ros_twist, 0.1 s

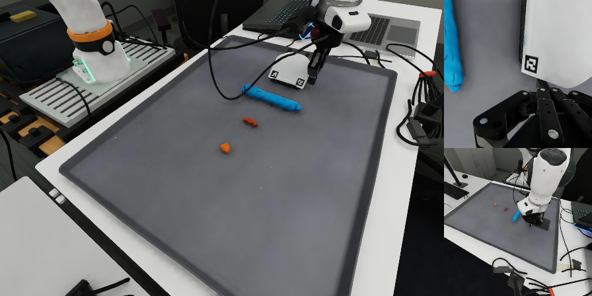R 637 271 28, -2 0 -100, -2 100 0, 0. Camera 755 -345 412, -39 50 -77, 82 57 -4

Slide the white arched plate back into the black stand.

twist: {linear: {x: 0.000, y: 0.000, z: 0.000}, angular: {x: 0.00, y: 0.00, z: 0.00}}
gripper: {position: 0.000}
